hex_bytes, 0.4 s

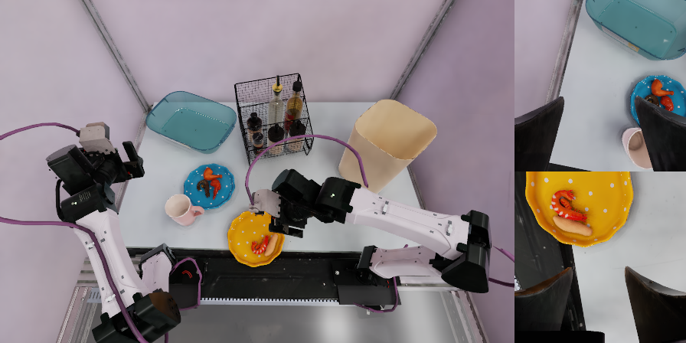R 63 693 247, -47 87 13, 10 -9 99, 64. L -396 576 383, -13 43 89, 99 0 15, 85. Camera 849, -2 86 51, 100 3 0

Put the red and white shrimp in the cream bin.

8F76DDA1A97B7A5636404800800800800800800000
